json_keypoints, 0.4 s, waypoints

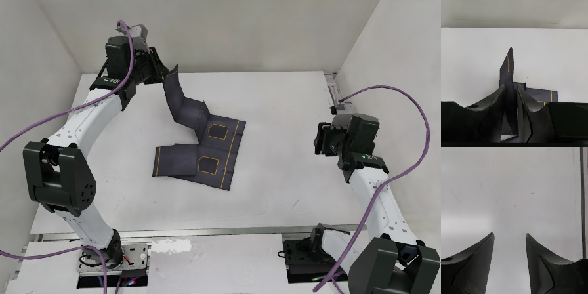R 312 -348 157, 81 2 -59, 2 -100 -1, 39. L 521 157 271, 86 -36 -36, -24 -91 34, 11. Camera -107 2 856, 50 -3 -87, -3 -100 1
{"right": {"points": [215.3, -350.3, 227.4, 311.9, -318.7, 157.1, 312.8, -378.0, 156.8]}, "left": {"points": [418.3, 200.6, 314.0, 517.6, 142.7, 276.2, 525.2, 171.1, 265.5]}}

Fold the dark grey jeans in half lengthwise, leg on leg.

{"right": {"points": [215.2, -350.3, 227.4, 311.9, -318.7, 157.2, 312.9, -377.9, 156.8]}, "left": {"points": [434.2, 240.2, 273.8, 529.4, 172.5, 244.6, 534.5, 187.7, 232.7]}}
